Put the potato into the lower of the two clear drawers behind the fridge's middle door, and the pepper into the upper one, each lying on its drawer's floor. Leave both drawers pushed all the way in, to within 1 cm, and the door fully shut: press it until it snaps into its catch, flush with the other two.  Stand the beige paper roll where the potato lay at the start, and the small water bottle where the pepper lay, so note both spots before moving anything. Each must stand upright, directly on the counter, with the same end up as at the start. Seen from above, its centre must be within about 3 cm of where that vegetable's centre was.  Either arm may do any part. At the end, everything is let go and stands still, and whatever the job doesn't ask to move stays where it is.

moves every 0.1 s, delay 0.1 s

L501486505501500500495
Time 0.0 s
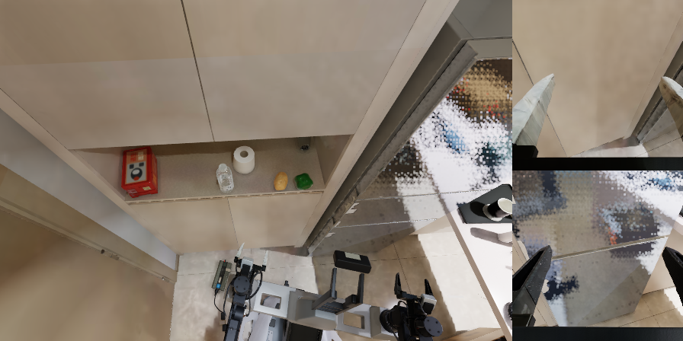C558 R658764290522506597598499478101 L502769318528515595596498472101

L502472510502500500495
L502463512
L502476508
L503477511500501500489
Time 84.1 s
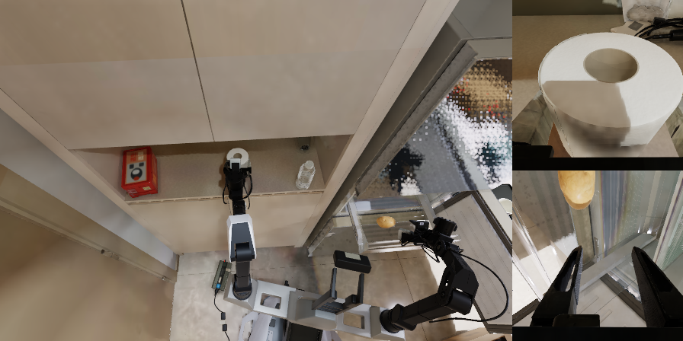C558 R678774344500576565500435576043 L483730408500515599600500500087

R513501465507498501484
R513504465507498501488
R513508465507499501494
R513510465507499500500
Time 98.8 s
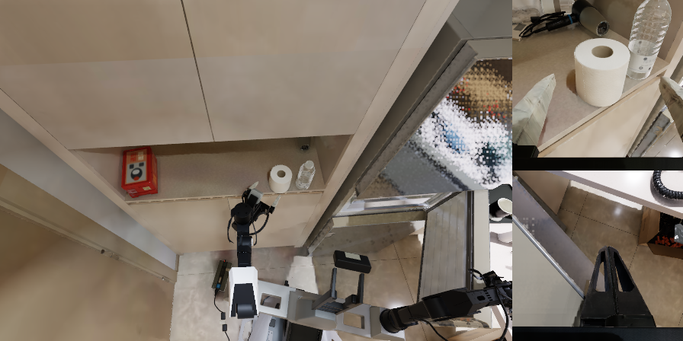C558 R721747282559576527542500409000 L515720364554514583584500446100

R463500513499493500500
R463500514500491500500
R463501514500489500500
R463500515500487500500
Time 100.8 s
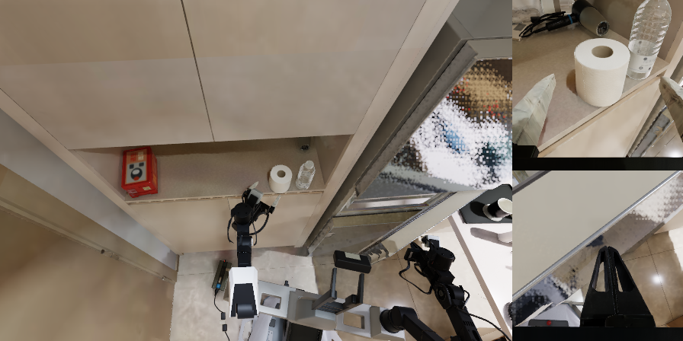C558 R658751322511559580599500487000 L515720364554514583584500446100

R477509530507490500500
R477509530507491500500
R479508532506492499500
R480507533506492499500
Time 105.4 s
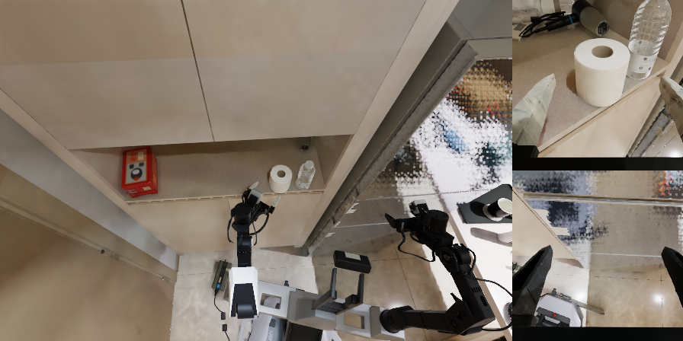C558 R641726342491563577599500512100 L515720364554514583584500446100

hold
hold
hold
hold
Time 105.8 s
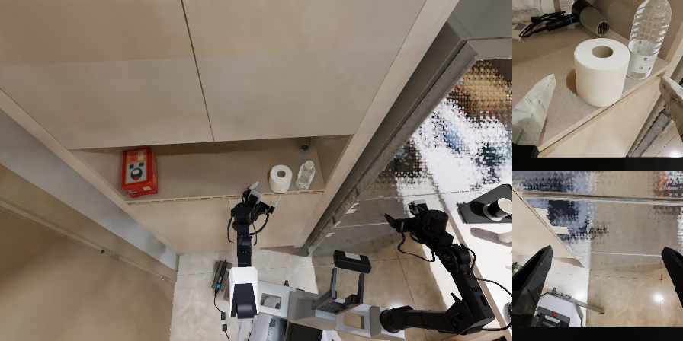C558 R641726342491563577599500512100 L515720364554514583584500446100

hold
hold
hold
hold
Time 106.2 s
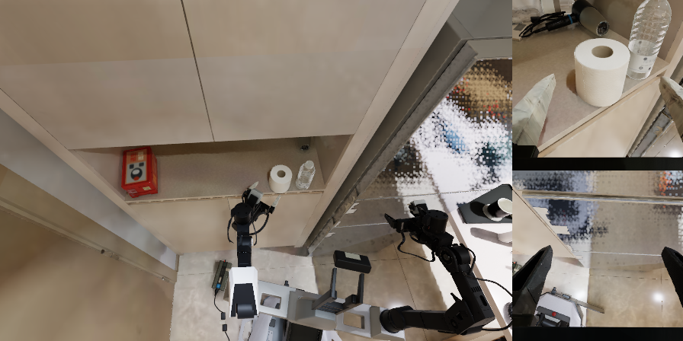C558 R641726342491564577599500512100 L515720364554514583584500446100

hold
hold
hold
hold
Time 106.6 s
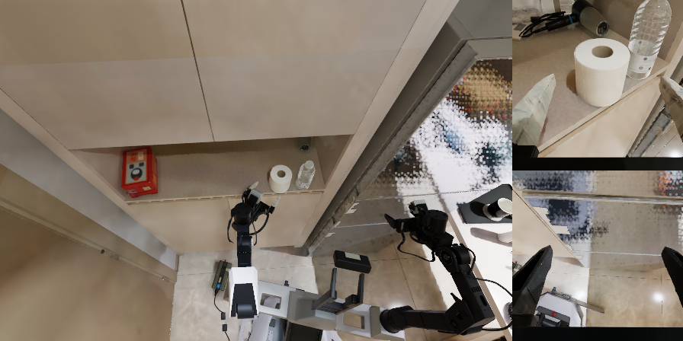C558 R641726342491564577599500512100 L515720364554514583584500446100

done
